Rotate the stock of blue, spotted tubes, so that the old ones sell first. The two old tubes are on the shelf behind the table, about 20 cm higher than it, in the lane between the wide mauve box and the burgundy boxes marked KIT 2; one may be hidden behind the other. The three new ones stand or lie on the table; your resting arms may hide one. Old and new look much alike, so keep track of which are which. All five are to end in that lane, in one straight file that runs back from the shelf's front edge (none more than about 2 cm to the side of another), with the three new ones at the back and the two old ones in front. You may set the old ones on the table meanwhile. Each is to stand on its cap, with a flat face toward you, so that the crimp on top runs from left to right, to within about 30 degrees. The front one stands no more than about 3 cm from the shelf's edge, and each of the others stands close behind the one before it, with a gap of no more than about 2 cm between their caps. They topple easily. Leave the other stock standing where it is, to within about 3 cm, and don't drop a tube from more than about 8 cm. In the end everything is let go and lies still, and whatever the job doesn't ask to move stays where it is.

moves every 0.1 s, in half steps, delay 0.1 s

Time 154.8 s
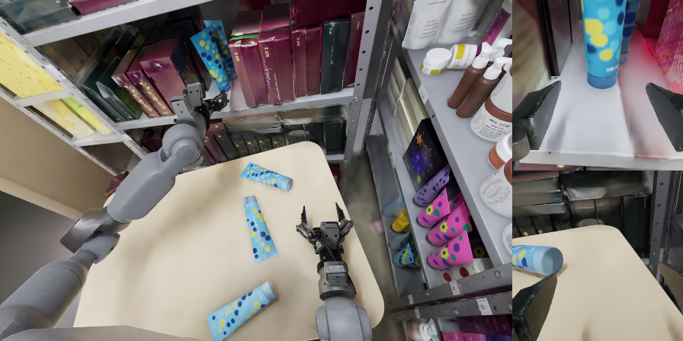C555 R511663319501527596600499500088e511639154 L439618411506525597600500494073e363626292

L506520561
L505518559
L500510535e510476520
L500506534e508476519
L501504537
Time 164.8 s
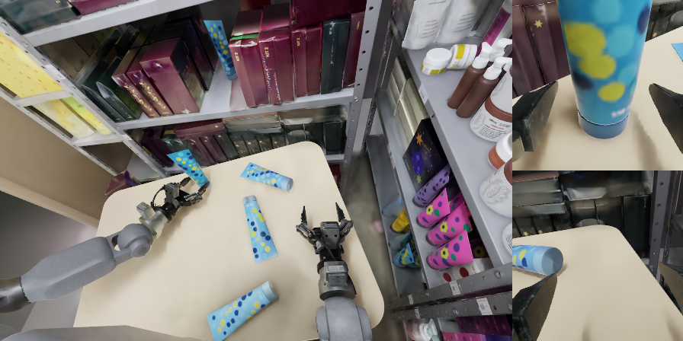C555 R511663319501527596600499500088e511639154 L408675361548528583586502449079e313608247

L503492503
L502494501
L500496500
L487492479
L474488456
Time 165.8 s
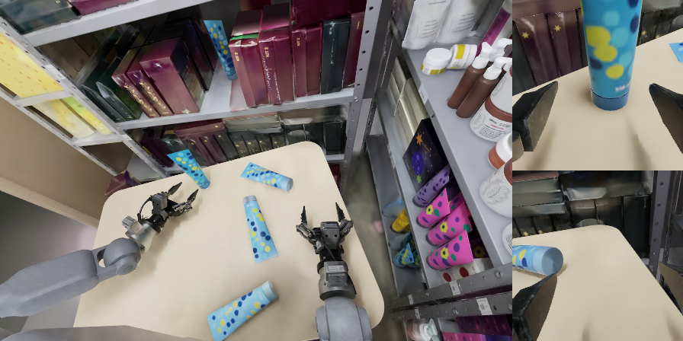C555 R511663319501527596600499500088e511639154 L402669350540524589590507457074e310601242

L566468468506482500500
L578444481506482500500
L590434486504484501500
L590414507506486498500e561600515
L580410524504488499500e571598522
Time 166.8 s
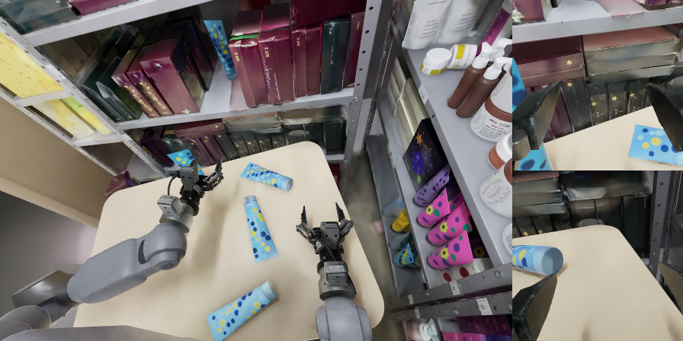C555 R511663319501527596600499500088e511639154 L435634360518520596597511479073e337635259

L518412589501496496500
L510418595499496496500
L508424596
L498434590499498496500e516452573
L496448578497500497500e502444564
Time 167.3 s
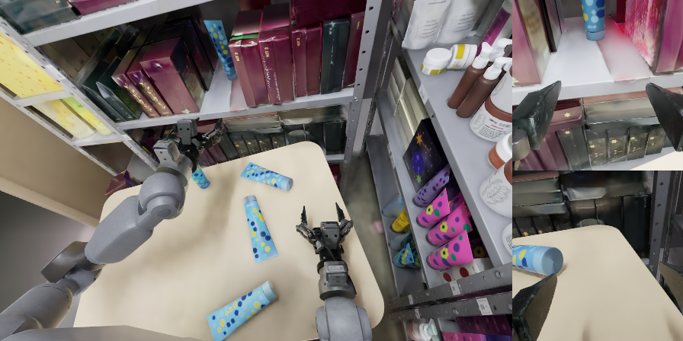C555 R511663319501527596600499500088e511639154 L439615382518521596598506480073e348633276

L492460565498500499500
L495474552
L498484540497500497500e493458531
L497492524e481452527
L492490521498500501500
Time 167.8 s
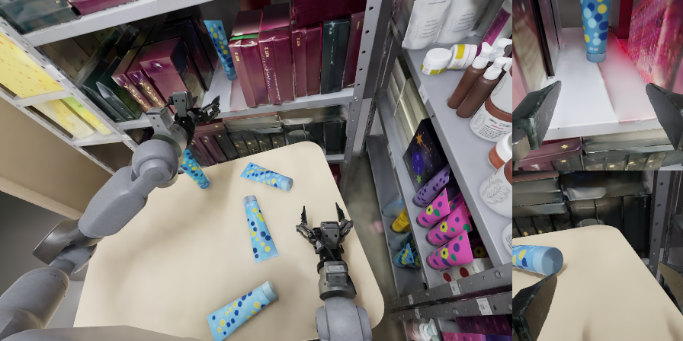C555 R511663319501527596600499500088e511639154 L438608393520523595598503479073e348623285

L500500521
L498498521498500499500
L499498517e488464516
L499498517498500499500e482458518
L493496519498500501500
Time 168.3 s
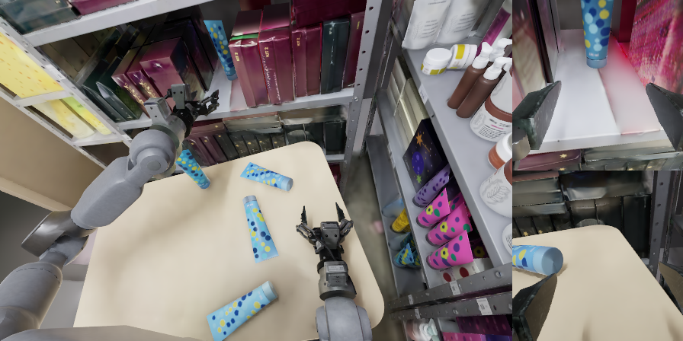C555 R511663319501527596600499500088e511639154 L438606397521524595598501478073e346617289

L496500516498502499500
L496502514
L494502508e492480507
L497502503e493482506
L496502501
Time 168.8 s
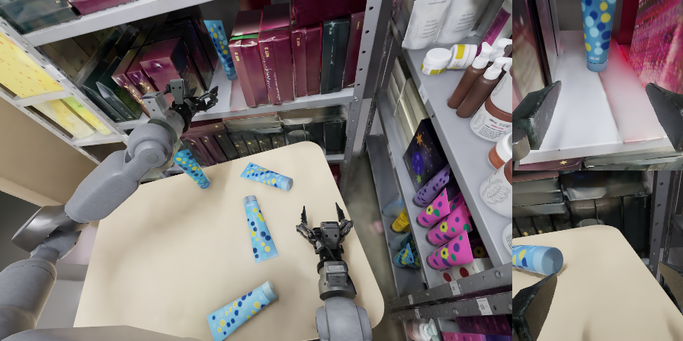C555 R511663319501527596600499500088e511639154 L438606400522525594597500477073e345613290

L498504501
L498504501
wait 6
L506510525
L511520549
L513526563
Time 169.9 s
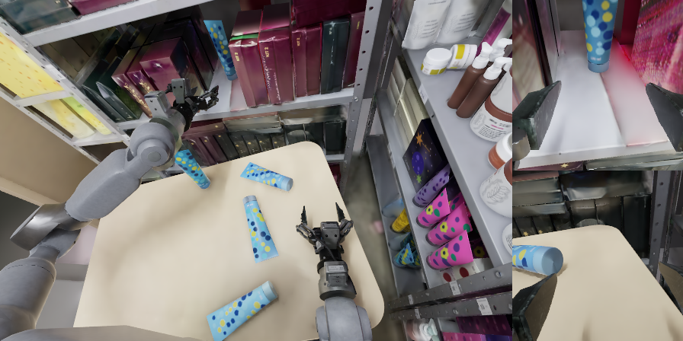C555 R511663319501527596600499500088e511639154 L439608404522525594597500477073e346612292

L511526564
L511524564
L511524564
L511522564
L511524564
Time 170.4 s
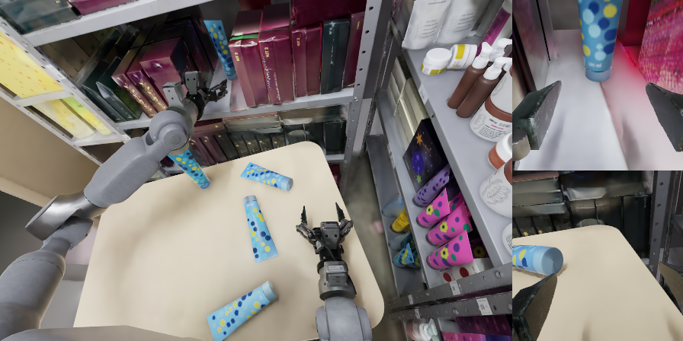C555 R511663319501527596600499500088e511639154 L443615420522525594597500477073e354611297

L511522564
L511522564
L509518566
L511518566
L508514562
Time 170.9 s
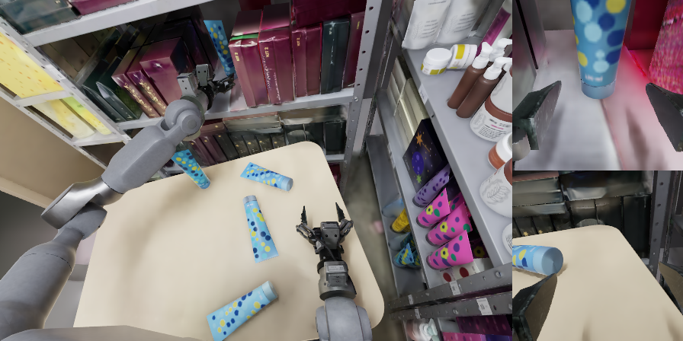C555 R511663319501527596600499500088e511639154 L446620435522525594597500477073e364610302

L505512553
L502508543
L501504525
L504500520
L508498520
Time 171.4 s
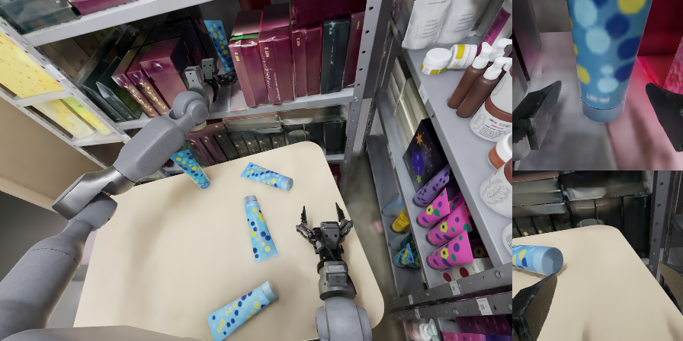C555 R511663319501527596600499500088e511639154 L447622444522525594597501477073e372607306

L508498520
L505498517
L503500516
L507498515
L507498515
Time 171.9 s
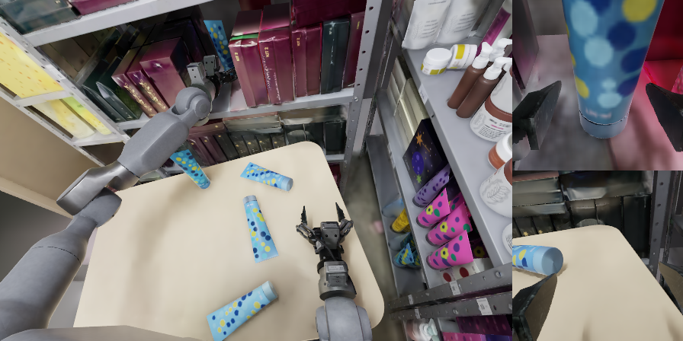C555 R511663319501527596600499500088e511639154 L448622449522525594597500478073e375606307

L506498513
L502498508500500500460
L503498503500500500460
L506496500500500500460
L506496498500500500460
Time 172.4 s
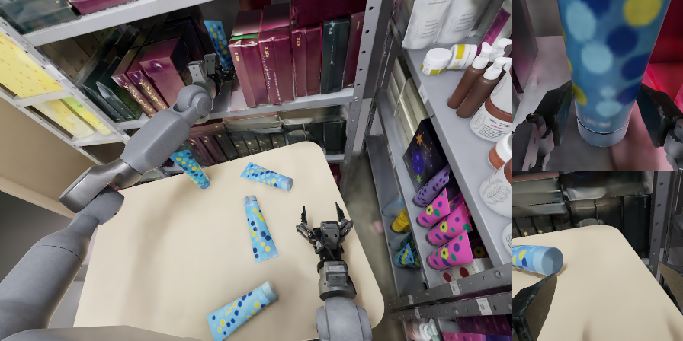C555 R511663319501527596600499500088e511639154 L448623451521526594598501478052e377605308

L506496498500502500460
L506496498500502500460
L504496499
L502496499
hold
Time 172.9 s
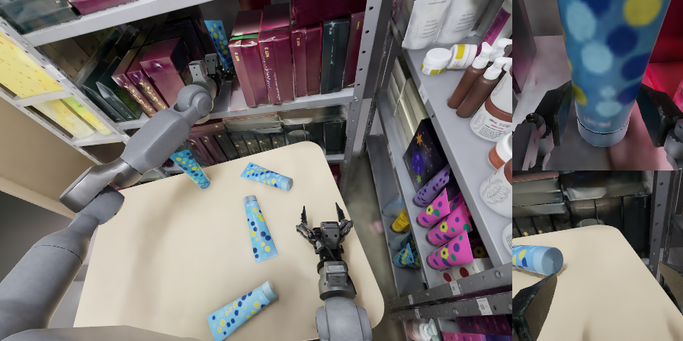C555 R511663319501527596600499500088e511639154 L449622450522526594597501477052e376605307

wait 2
L497484489
L494472475
L491476455
L492490440
L494500431
L496498430
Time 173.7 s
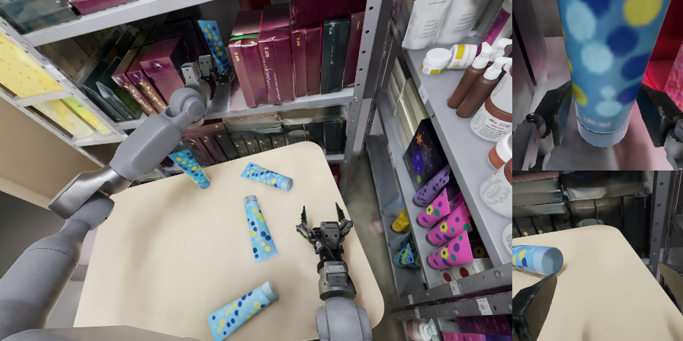C555 R511663319501527596600499500088e511639154 L445619439521526594598501478052e367608304

L496494430
L492496431
L492496431e462528470
L492498431e466528469
L492496431
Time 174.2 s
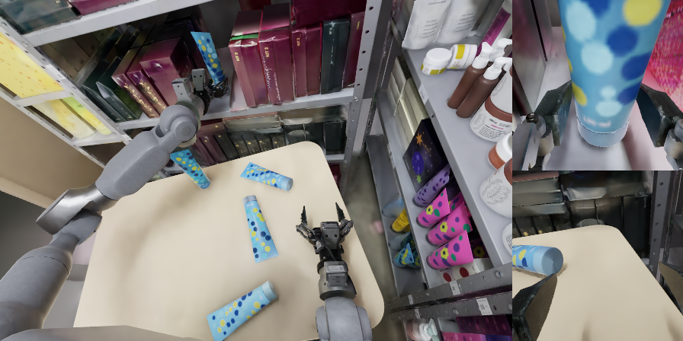C555 R511663319501527596600499500088e511639154 L443618423521526594597501478052e356613297

L489496430
L490496432
L490498432
L490498432
L490496432
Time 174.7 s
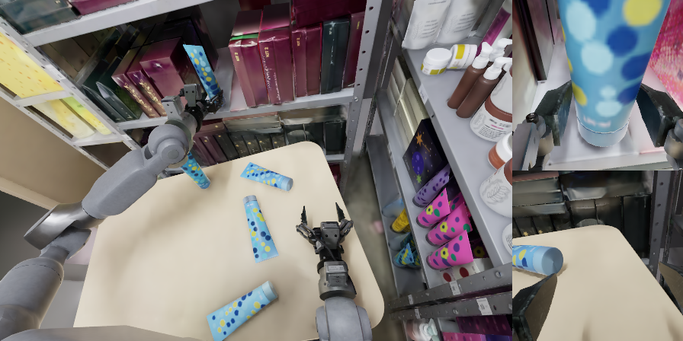C555 R511663319501527596600499500088e511639154 L439618406521526594597501478052e348616290

L486496433499494498490
L480496435499488496490
L468494449499484496490
L451492462499480496490
L438492475499480496490
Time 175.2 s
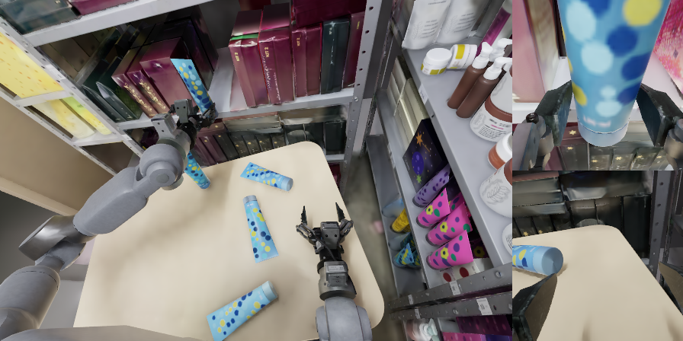C555 R511663319501527596600499500088e511639154 L431617393510527596599499490052e343619285

L437494479499484498490
L433496485499484498490
L435496486499486498490
L434500489499486498490
L432502489499486498490
